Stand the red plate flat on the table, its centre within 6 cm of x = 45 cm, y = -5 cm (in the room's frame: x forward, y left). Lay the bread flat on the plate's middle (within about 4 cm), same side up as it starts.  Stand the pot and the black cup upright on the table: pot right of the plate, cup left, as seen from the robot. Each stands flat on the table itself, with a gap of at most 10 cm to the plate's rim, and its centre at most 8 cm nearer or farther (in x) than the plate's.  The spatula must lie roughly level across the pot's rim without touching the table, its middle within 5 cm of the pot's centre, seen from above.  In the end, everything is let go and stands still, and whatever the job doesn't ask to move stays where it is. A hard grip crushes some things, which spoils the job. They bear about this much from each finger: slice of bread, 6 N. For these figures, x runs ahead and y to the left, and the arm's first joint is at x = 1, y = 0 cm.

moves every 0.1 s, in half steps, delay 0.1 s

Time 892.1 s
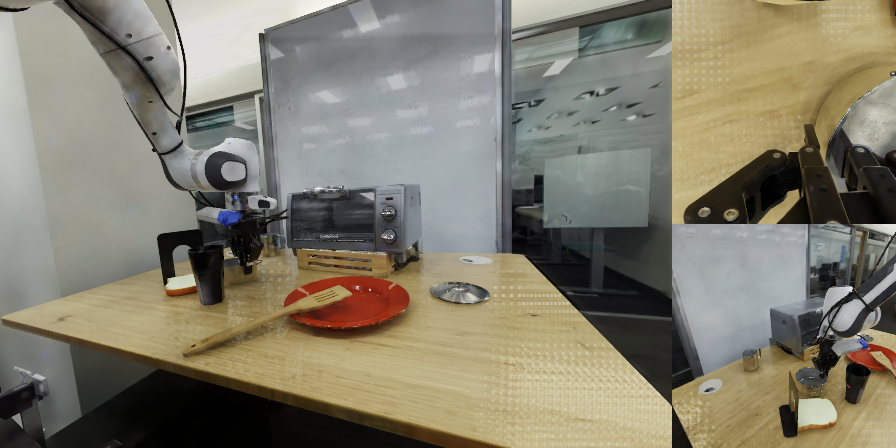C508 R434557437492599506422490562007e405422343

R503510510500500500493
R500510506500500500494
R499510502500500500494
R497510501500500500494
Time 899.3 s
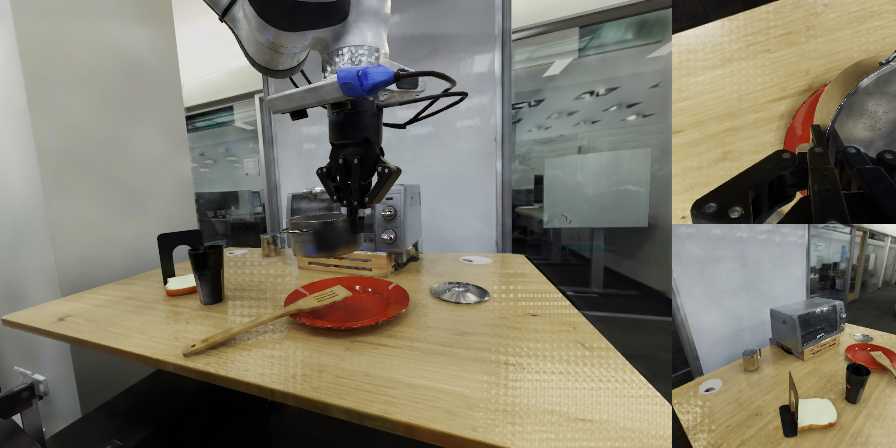C508 R508518345495600505423492564006e410401303

R562522434503494508494
R560528435503494508494
R554548446502494507494
R545566456502494505494
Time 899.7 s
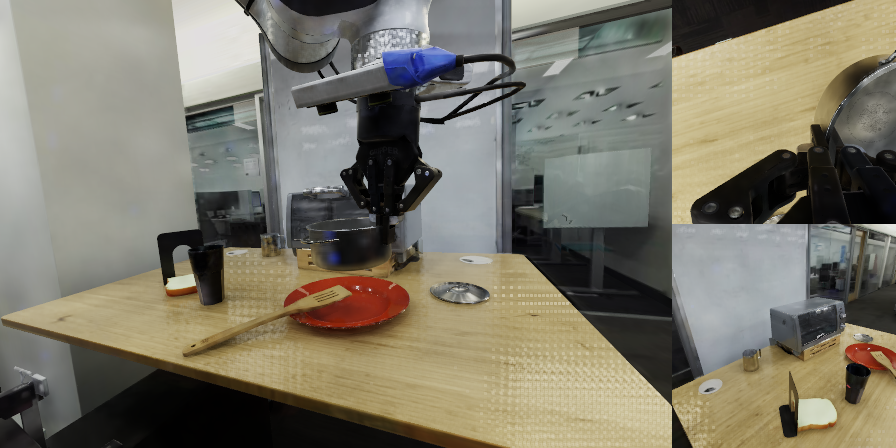C508 R516522334494600506423492564006e415404304

R539578466502494505494
R534590479503494503494
R531598486504496501494
R526600493504496501494
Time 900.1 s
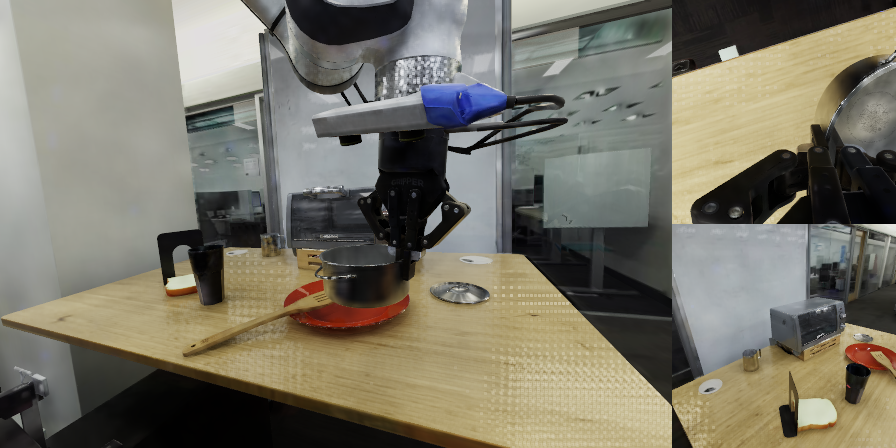C508 R519533328492600505423491563006e422408307

R524598499504496501494
R521588502504494500494
R521574502504494500494
R518560503504496500494
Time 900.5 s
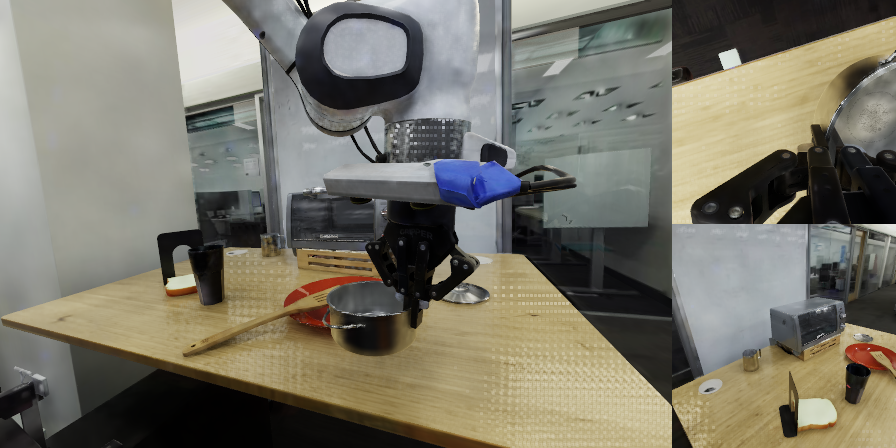C508 R520548327492600504423491563006e428413311

R518538503506496500494
R517530505506496500494
R515526506506496500494
R515526506506496500494
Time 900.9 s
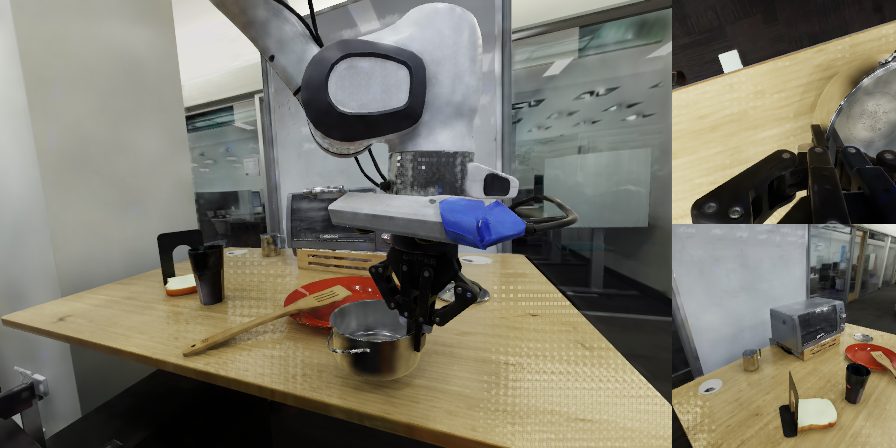C508 R521552327491600504423491563006e431416312

R513528505506496500494
R513528505506496500494
R513528505506496500494
R513528505504496500494
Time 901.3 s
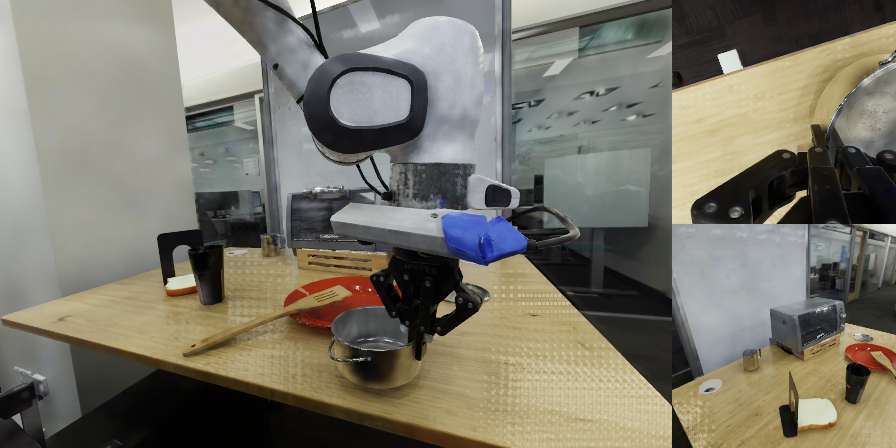C508 R521555327491600504423491563006e433417313

R511522504504496500494
R511516504506496500494
R510512506506496500494
R510510506506496500494
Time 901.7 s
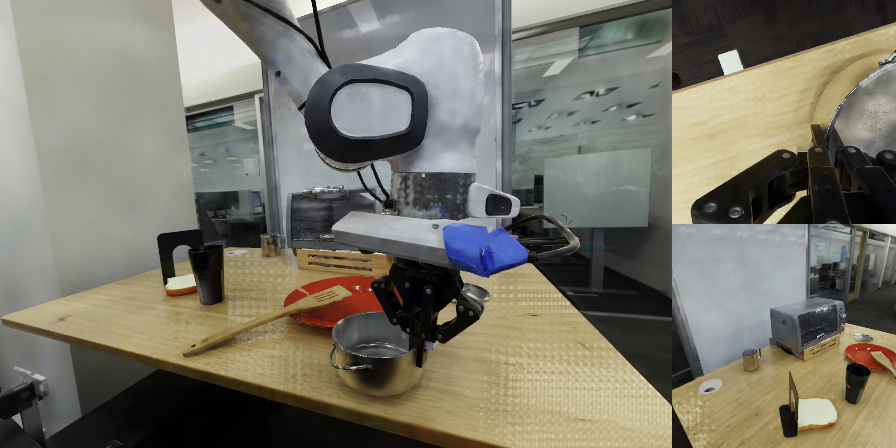C508 R521556327491600504423491563006e434418313

R510510506506496500494
R510510506506496500494
R509510504
R506510500503498499524
